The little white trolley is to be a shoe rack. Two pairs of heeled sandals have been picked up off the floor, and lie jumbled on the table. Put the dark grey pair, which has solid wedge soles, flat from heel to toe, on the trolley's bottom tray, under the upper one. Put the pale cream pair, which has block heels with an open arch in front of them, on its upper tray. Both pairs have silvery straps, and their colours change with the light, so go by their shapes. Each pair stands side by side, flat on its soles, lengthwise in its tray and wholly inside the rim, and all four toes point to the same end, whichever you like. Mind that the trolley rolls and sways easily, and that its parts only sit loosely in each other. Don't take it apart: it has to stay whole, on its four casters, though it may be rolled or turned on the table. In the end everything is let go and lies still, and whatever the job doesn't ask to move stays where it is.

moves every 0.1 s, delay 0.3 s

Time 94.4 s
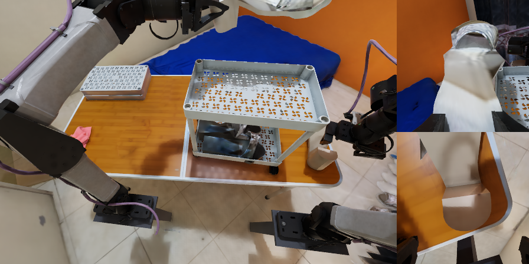C560 R610623301506600507590498456089 L516540351599512511509519402028

L507523482486510509490
L506522481487510508490
L505522483487509507490
L504522484487508507490
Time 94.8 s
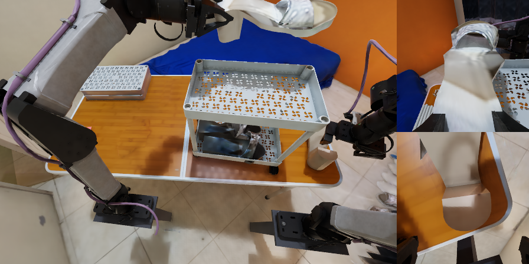C560 R610623301506600507590498456089 L519545349598520502500510401028

L504521485488508507490
L504520485488508506490
L503519485488507506490
L502517487489506505490
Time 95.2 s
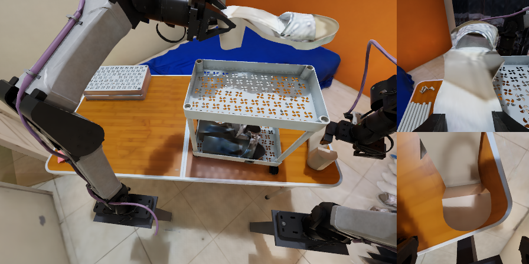C560 R610623301506600507590498456089 L520547346597524495494504400028

L502514489491505504490
L501512490492504503490
L501511491493504502490
L501511491493504502490
